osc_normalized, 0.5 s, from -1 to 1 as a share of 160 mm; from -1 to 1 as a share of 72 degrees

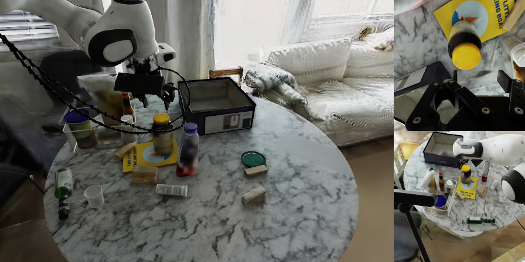R 721 4 176, 24 11 -96, -40 91 0, 72. Camera 224 -512 566, 67 47 -57, 58 -82 1

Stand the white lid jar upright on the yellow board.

[-0.057, 0.612, -0.134, -0.015, 0.053, -0.311, -0.61]
